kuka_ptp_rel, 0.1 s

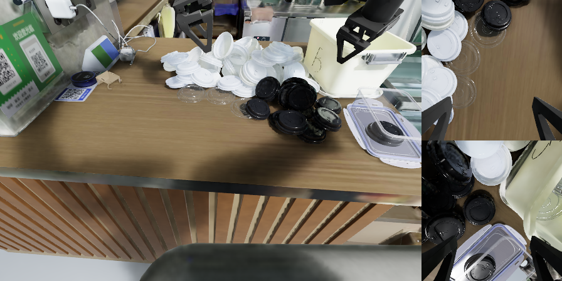R joints -72 49 -45 -99 -13 86 -85, 570 -274 166, 29 -5 -96, 61 -76 22, 74. L joints -96 36 -65 -79 29 36 -82, 547 74 199, 1 -34 -94, -100 -3 0, 82. Torso joints 697. Base. Camera 64 62 373, 70 0 -72, 1 -100 1

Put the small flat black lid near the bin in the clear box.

R: PTP_REL {A1 -1.39, A2 -1.08, A3 -3.25, A4 2.51, A5 4.65, A6 -0.48, A7 2.41}
L: GRIP(82.8)
